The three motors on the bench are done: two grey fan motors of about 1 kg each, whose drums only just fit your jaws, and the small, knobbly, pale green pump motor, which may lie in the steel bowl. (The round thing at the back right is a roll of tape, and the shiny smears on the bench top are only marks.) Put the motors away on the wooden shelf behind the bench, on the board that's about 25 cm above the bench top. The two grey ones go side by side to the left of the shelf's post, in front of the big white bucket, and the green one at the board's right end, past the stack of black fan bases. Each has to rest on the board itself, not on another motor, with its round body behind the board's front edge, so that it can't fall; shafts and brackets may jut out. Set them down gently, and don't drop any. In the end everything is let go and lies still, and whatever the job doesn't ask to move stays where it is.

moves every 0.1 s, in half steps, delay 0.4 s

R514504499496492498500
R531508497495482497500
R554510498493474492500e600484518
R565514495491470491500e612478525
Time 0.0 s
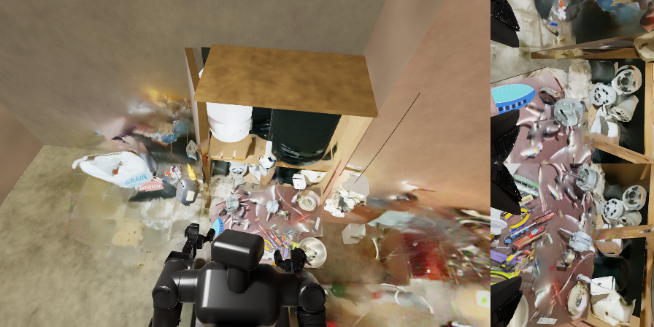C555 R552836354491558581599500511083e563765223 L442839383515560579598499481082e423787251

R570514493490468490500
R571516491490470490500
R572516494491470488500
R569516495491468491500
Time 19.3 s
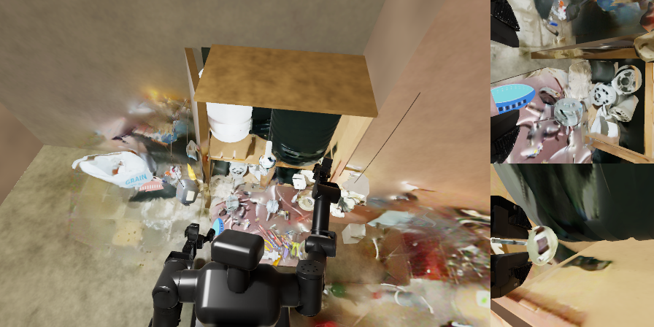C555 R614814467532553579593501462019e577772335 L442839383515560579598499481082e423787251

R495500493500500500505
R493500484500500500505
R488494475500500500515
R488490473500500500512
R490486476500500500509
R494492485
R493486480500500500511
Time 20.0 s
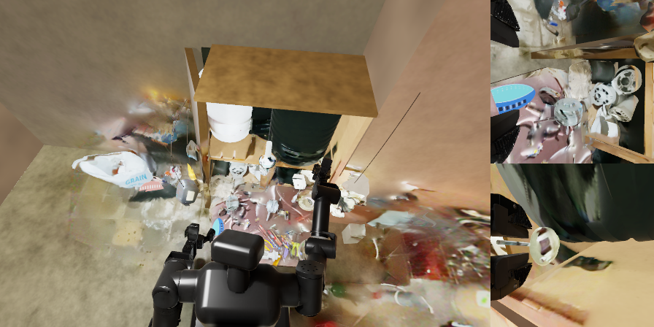C555 R613813465532553579592501462025e578774333 L442839383515560579598499481082e423787251

R488478468500500500510
R491484479501500498508
R497494494e509502491
R496502498e509498496
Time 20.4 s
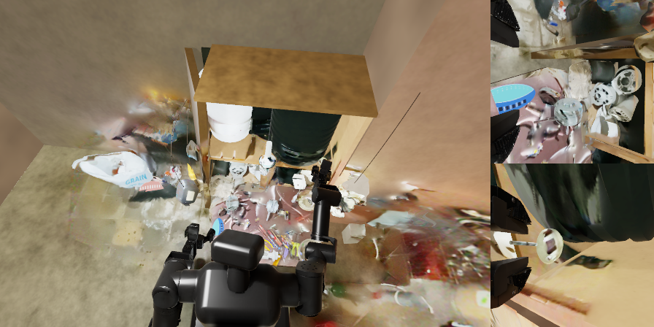C555 R611811461532553578592501462034e578777330 L442839383515560579598499481082e423787251

hold
hold
hold
hold
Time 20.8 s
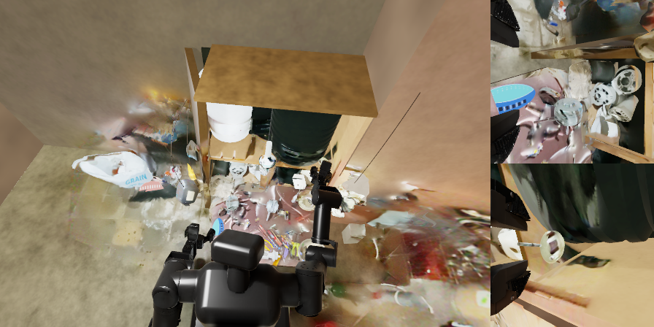C555 R610808458532553579592501462043e579779327 L442839383515560579598499481082e423787251

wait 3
R491490479
R480480457497498501500
R469488444495492502516
R464498441494488503516
R468506441492490502512
R468506446492490502518
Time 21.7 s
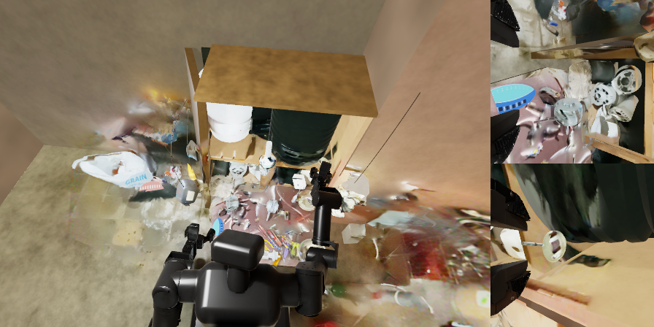C555 R608807454532554578593500462043e579781324 L442839383515560579598499481082e423787251

R459508446494488503515
R463512447494490503511
R457516454494492503513
R444518460494490503509e499512472
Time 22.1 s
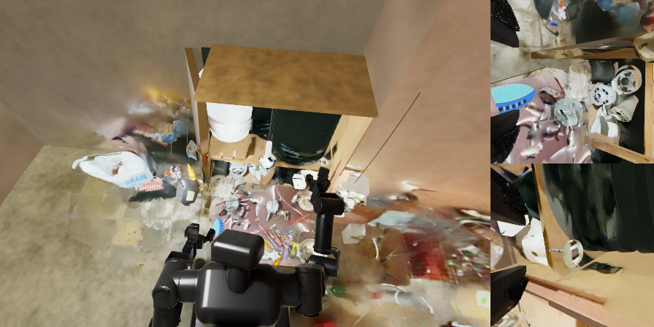C555 R600808442524559577595500470061e580785317 L442839383515560579598499481082e423787251

R441518465495490504506e504510472
R446522475496492503505
R438526484498494504500
R433526488499494506500
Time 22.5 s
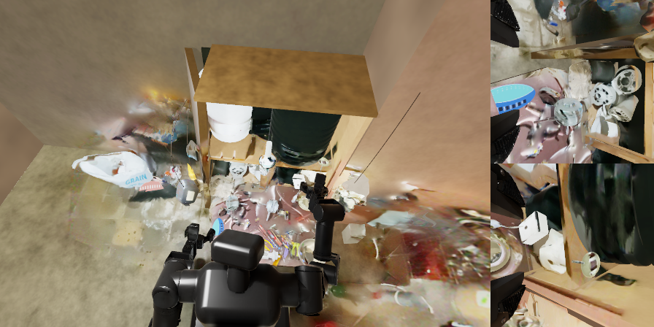C555 R590811433516563576597502477077e579788311 L442839383515560579598499481082e423787251

R432526490501494507500e491510484
R432526495501494507500e494508483
R437530495498494504500
R435528494500496504500
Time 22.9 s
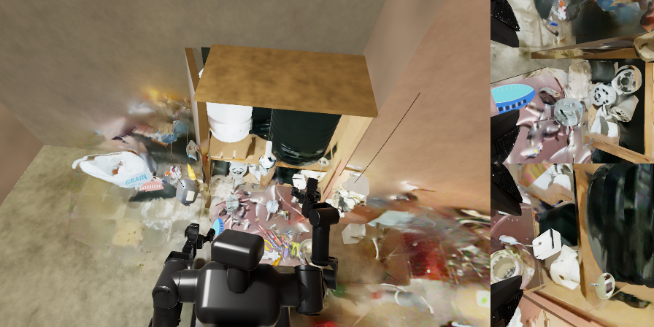C555 R578815429511565576598504482081e577790307 L442839383515560579598499481082e423787251

R429530493499496506500
R431530492499494506500e492506489
R434526496502494505500e499504490
R438532493500494504500
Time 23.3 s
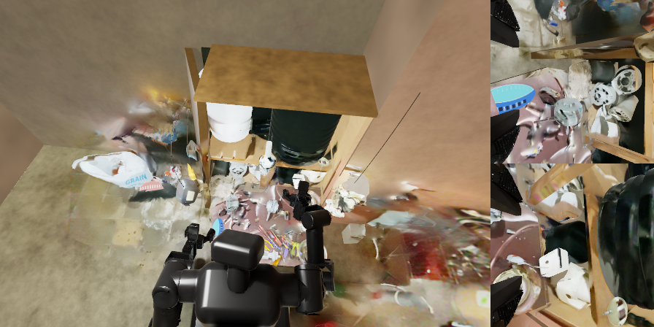C555 R566820428506564576599508485081e575792304 L442839383515560579598499481082e423787251

R433532493497494505500
R432530495499496506500
R430528494500496504500e493502496
R431530492499494506500e501500498
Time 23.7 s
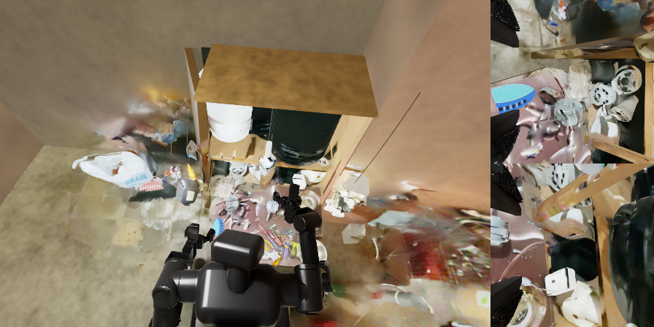C555 R553825427501564577599512489081e572793302 L442839383515560579598499481082e423787251

R437530495500494504500
R434530496500494504500
R430528494499494506500
R431530492499494506500e493500505
